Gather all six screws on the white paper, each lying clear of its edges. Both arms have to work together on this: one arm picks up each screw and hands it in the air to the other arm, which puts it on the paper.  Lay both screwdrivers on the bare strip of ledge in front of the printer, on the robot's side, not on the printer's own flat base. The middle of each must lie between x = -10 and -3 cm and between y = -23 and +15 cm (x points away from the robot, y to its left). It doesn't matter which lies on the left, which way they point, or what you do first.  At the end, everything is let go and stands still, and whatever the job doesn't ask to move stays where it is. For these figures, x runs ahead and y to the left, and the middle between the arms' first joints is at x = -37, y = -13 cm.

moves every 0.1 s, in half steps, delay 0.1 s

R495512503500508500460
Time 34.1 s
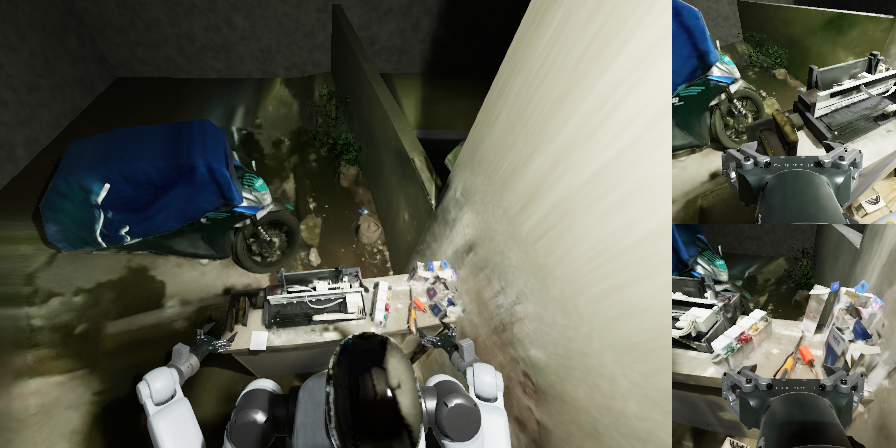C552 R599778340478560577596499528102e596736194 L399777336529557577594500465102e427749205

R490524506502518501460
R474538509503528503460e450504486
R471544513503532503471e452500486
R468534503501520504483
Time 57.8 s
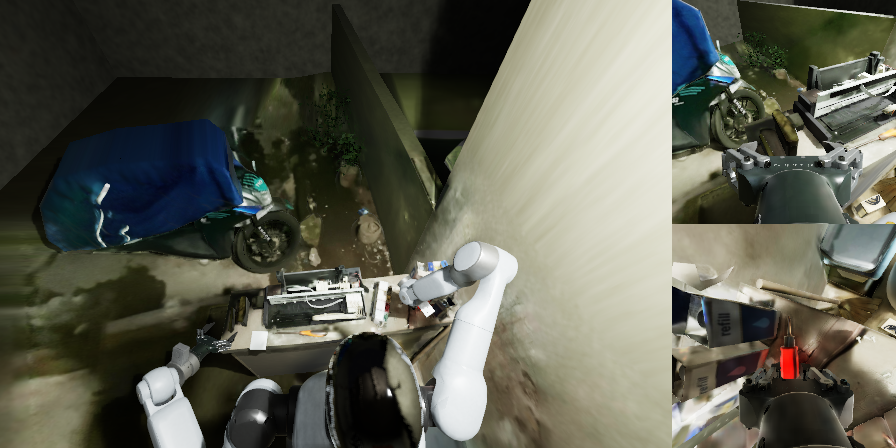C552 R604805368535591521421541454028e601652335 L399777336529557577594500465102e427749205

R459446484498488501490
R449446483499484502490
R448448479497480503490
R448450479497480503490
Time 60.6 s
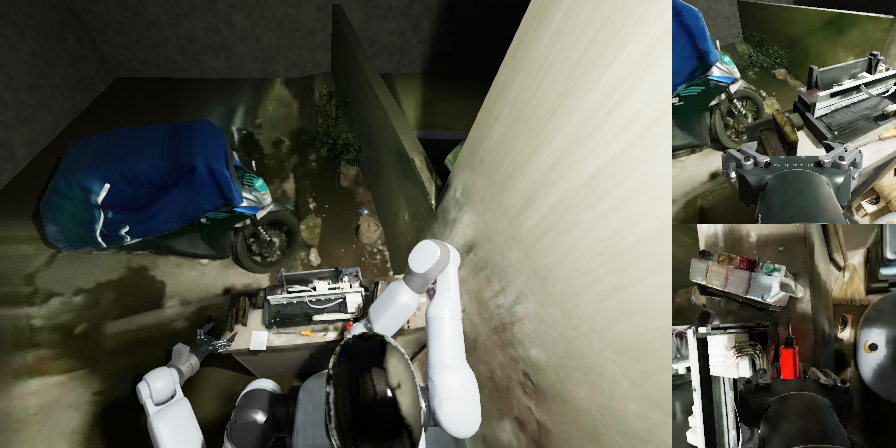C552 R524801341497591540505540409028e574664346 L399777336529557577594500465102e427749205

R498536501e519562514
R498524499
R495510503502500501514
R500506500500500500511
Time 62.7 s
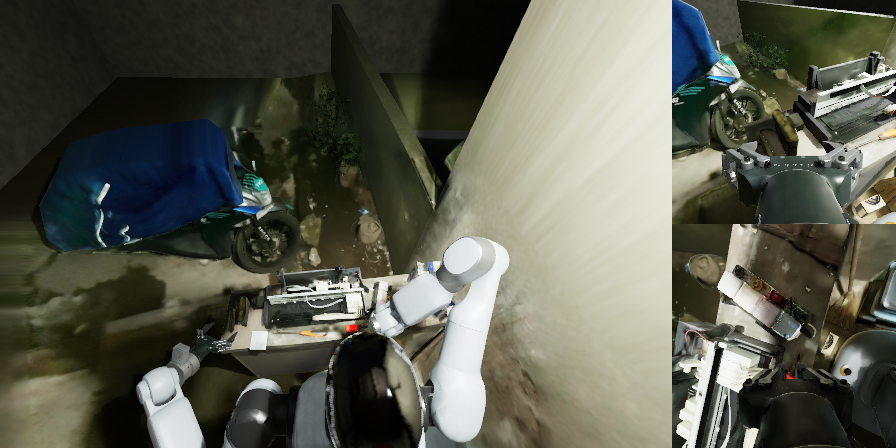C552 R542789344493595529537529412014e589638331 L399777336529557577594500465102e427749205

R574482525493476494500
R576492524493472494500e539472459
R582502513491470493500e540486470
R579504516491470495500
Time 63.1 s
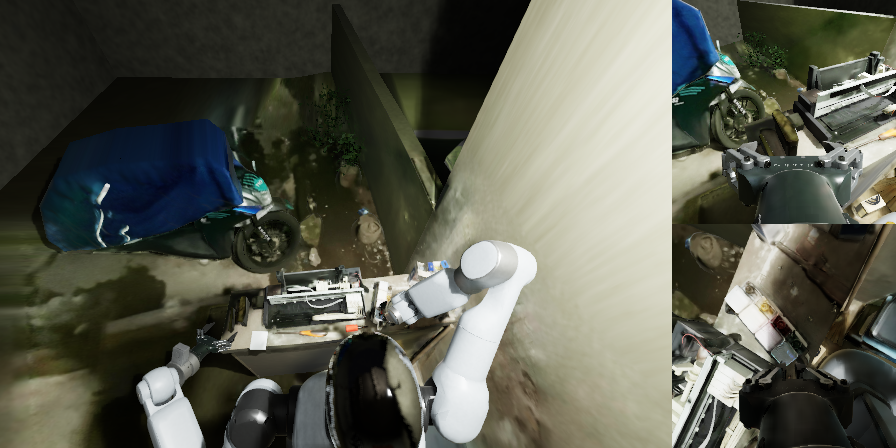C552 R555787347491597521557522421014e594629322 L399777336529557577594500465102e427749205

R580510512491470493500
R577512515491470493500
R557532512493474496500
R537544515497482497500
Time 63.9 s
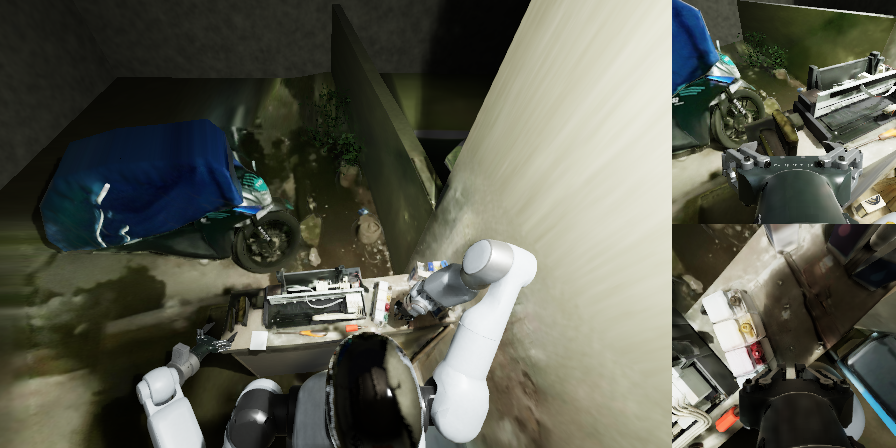C552 R572796350490599509580513442014e596634325 L399777336529557577594500465102e427749205

R506526502498496499500e483520522
R505520504500496500500e483514518
R506516502499496498500
R506514502
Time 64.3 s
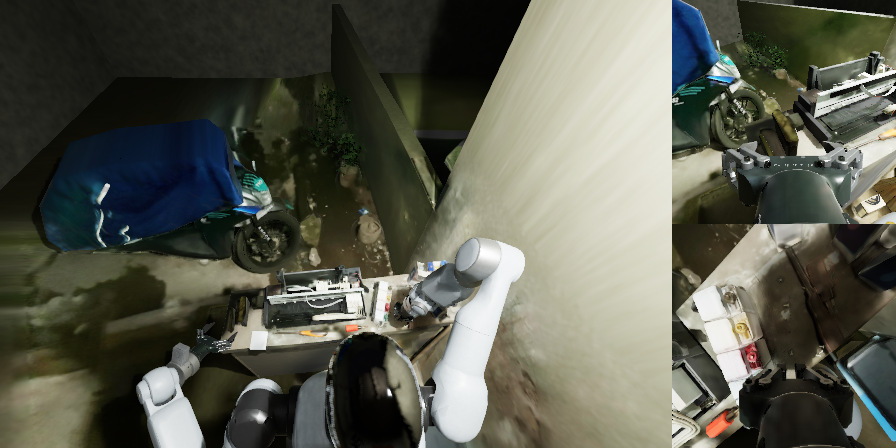C552 R573801350490599508582513444014e594638329 L399777336529557577594500465102e427749205

R503512503500496500500
R501512502
R503512503500498500500
R503512503
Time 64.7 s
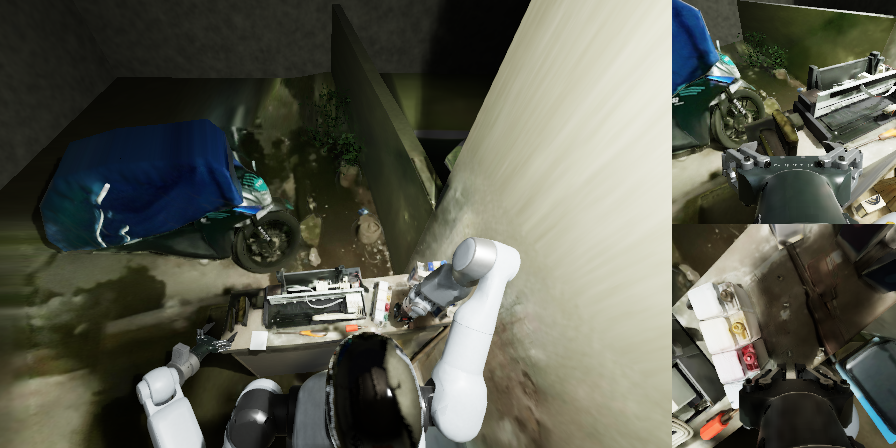C552 R573803350490599507583513446014e594640330 L399777336529557577594500465102e427749205

R503506503
R501502502
R501500504
R501500504
R501500502
R501502502
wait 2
R501500504
R501500504
hold
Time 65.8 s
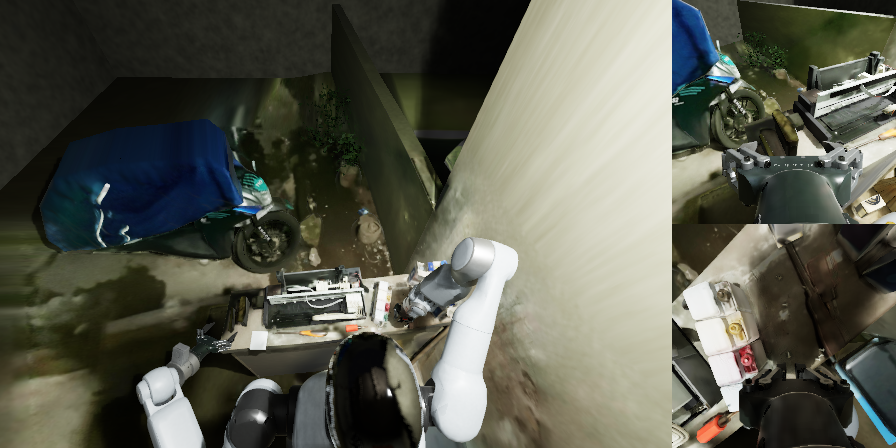C552 R574804350490599507583512446014e594641331 L399777336529557577594500465102e427749205

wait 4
R501508504500496500500
R502514507
R500512506
R499510502
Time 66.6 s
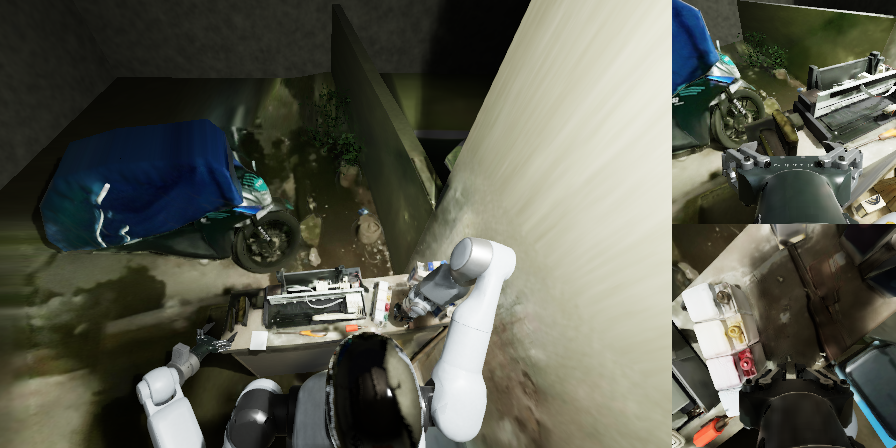C552 R574806351490599507584512447014e594642332 L399777336529557577594500465102e427749205

R498510501
R498508499e488506507
R498506501e486504506
R502506499
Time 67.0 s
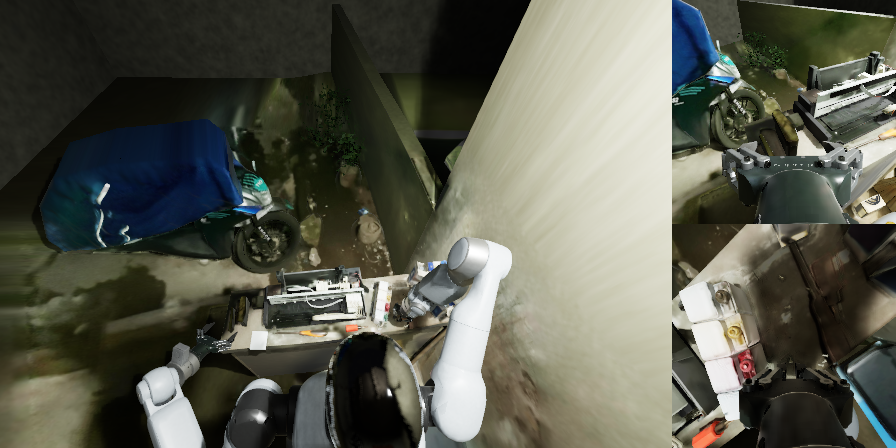C552 R573808352489599507584513448014e593644334 L399777336529557577594500465102e427749205

R502506499
R500506500
R500506500
R500506500
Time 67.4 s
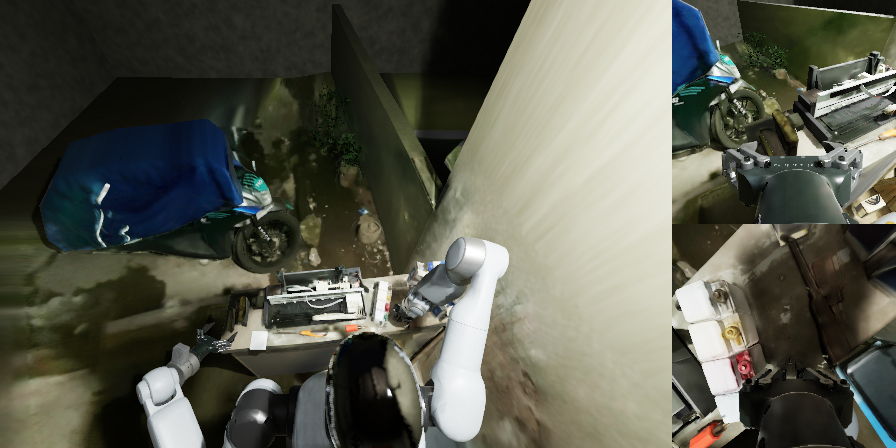C552 R574809352490599507584512448014e592645334 L399777336529557577594500465102e427749205

R500506500
R500506500
hold
hold
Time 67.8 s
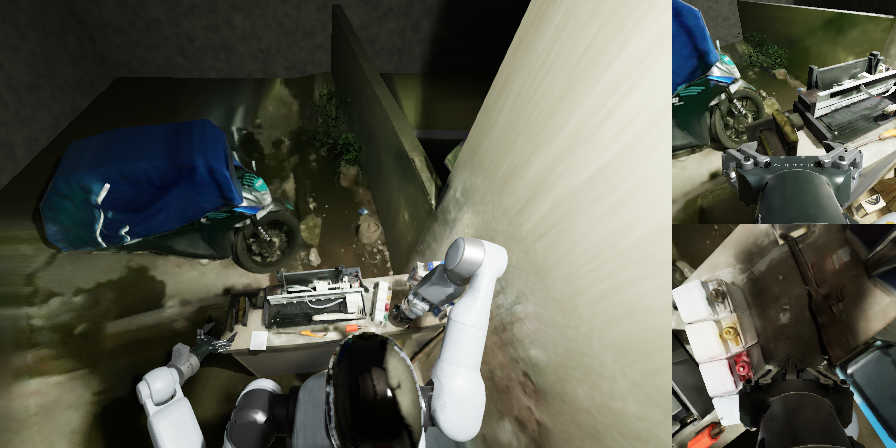C552 R574810352490599507584512448014e592646335 L399777336529557577594500465102e427749205

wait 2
R498504499
R498506499
R498508499
R498510499
R498510499
R498510501
R498510501
R498510499
R498510499
R498510501
R498510501
R498510501
R498510499
R498510499
R498510501
R498510501
R498510501
R498504501
R498498501
R498502501500498500495
R498506501500498500495
R496506501500500500495
R496502501499500502495
R496500501499500502495
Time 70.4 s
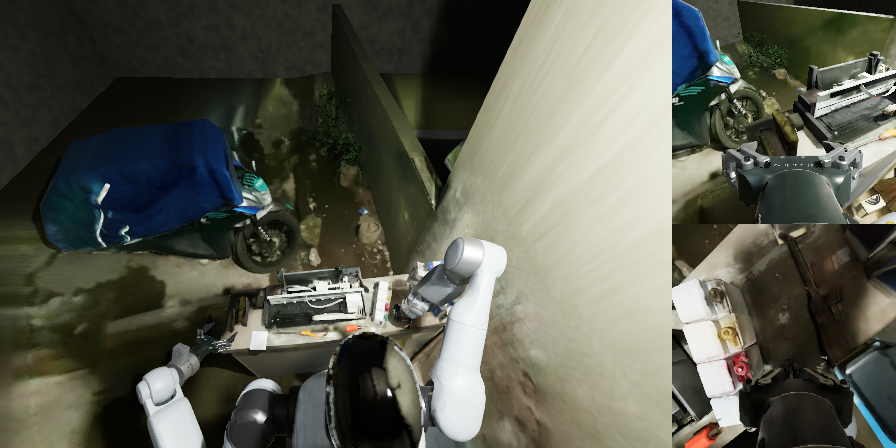C552 R574810352491599506585511448005e592646335 L399777336529557577594500465102e427749205

R496500501
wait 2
R499500498500500500507
R499492498
R499484498500502500500
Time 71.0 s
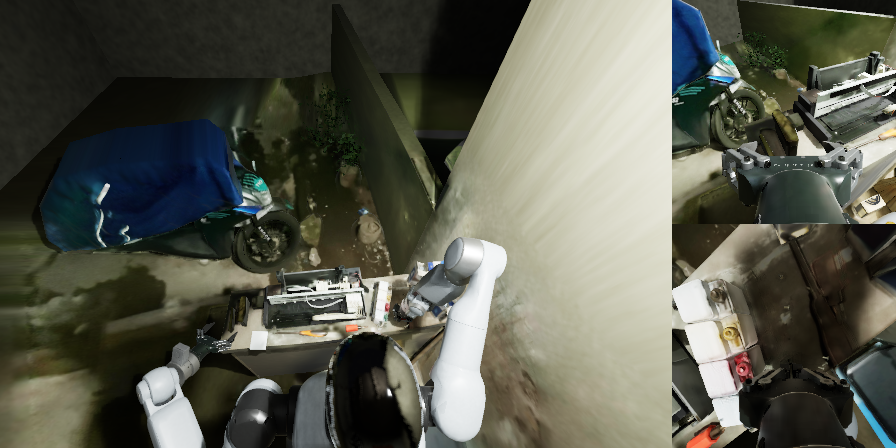C552 R574810352490599507585512448005e592645335 L399777336529557577594500465102e427749205

R497466497498514501500
R495454495495522503500 Le487482488
R488450497496530505500 Le485478486
R486452498496536505500
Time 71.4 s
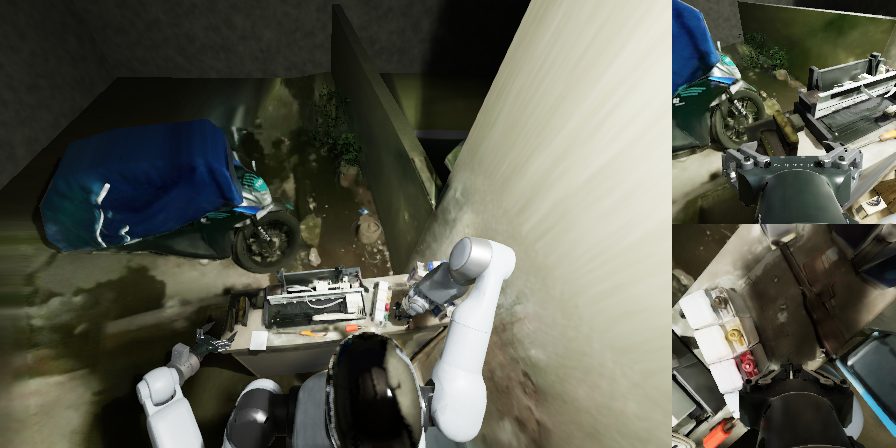C552 R573803351490599506578512438005e593640331 L399777336529556577594500465102e426747204

R485452496495538505500
R484452498495538505500e543472458
R484452498495538505500e545474457
R482452497494540507500 Le490486491
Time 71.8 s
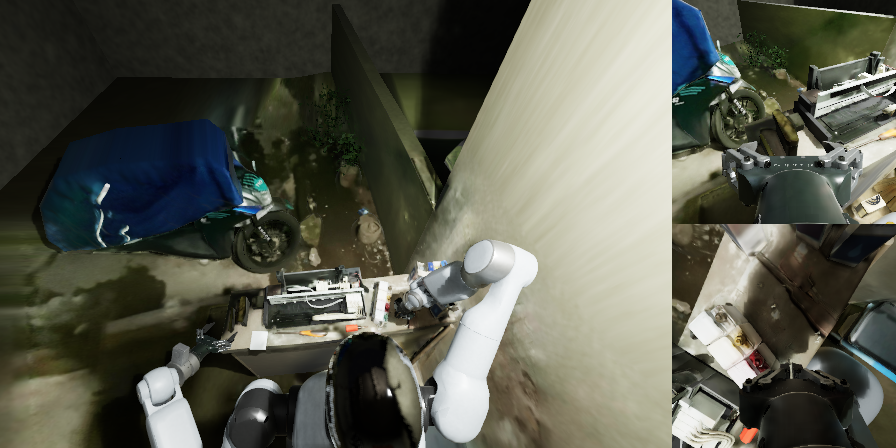C552 R571794350488599504557510418005e599634324 L399777336529557577594500465102e425746203

R482462499495538505500 Le490484491
R484474500495538505500
R482486497493538504500
R482492497491538502500
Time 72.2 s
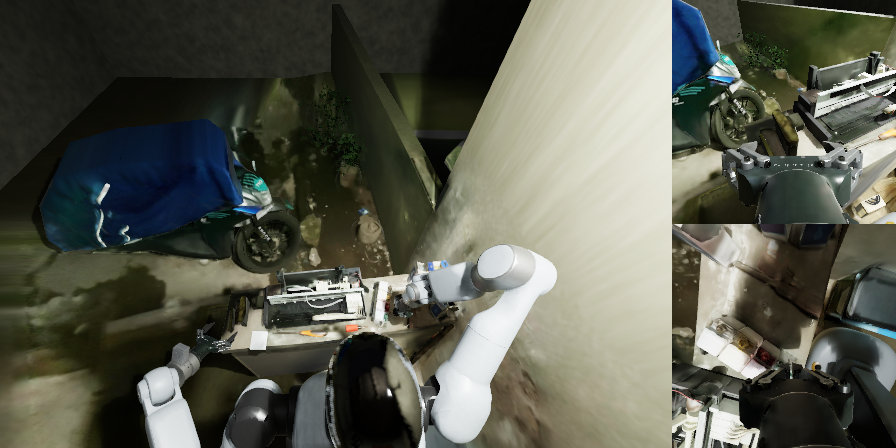C552 R567788350486599503531508405005e603631319 L399777336529557577594500465102e424744202

R482496497491538502500
R482498499493538504500 Le491486493
R482498497493538504500 Le490484491
R482498499493538502500e499504504
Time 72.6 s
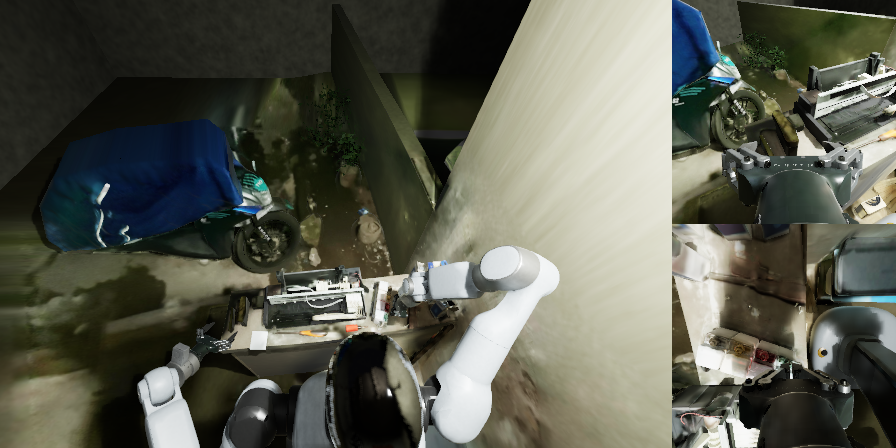C552 R564787349485599501502502400005e605632319 L399777336529556577594500465102e423743201

R482498499491538502500e496502505
R484498500491536502500
R483498501493536502500
R484498500493538502500 Le491486493
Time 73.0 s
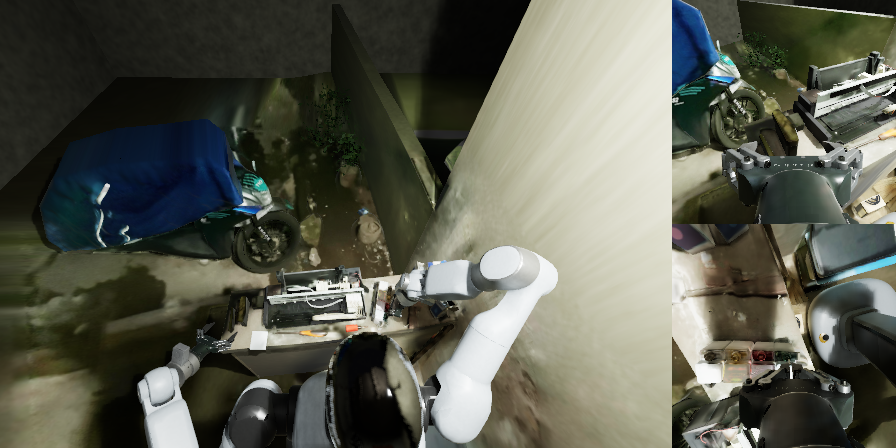C552 R560787349484599500474495403005e606633319 L399777336529557577594500465102e422742200

R484498498491538504500 Le490482491
R482498497491538504500
R484498500493538502500
R482496499493538502500
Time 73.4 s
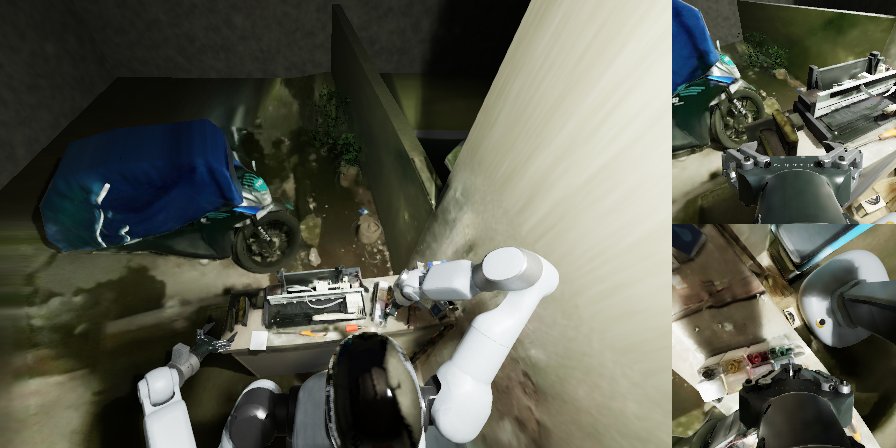C552 R557786348481598499448489415005e608635320 L399777336529557577594500465102e421740199

R483498495491538502500e495500503 L510500501500504500460
R483498495491538504500e493500504 L520502502500506500460e490486493
R485498496491536502500 L546502500501512498460e488482492
R484498498491536502500 L564504501501518498460
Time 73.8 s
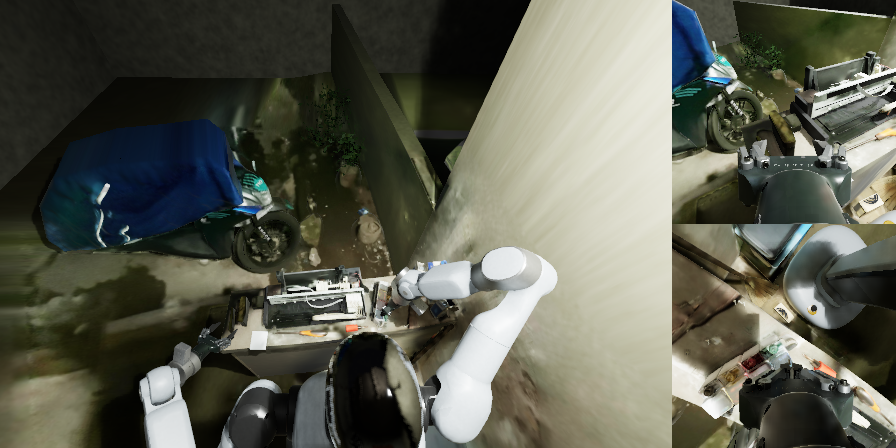C552 R553786348479598498426483435005e607635320 L402777336532556576592500462068e420739199

R482498497491536502500 L574504502503522497460
R484498500491538502500 L574504502502524499463
R482498499491538502500 L574504502502524499478
R482500499491538502500 L576502503502524499491
